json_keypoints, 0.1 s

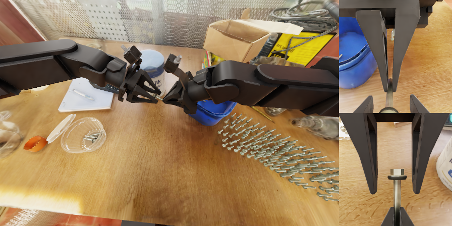R 424 44 148, 14 77 -63, 98 -18 0, 5. L 428 78 159, -15 -88 -45, -99 17 1, 33. Base. Camera 218 26 410, 52 2 -85, 6 -100 1
{"right": {"points": [407.0, -47.9, 223.3, 411.4, 46.3, 148.1, 435.9, 41.9, 148.0]}, "left": {"points": [446.6, 183.6, 213.9, 402.0, 82.8, 159.6, 454.2, 73.8, 159.2]}, "base": [0.0, 0.0, 0.000]}

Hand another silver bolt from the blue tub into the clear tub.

{"right": {"points": [406.9, -47.9, 223.4, 413.6, 45.9, 148.2, 433.3, 42.3, 148.1]}, "left": {"points": [446.7, 183.7, 213.9, 403.1, 82.7, 159.4, 453.5, 74.1, 159.1]}}
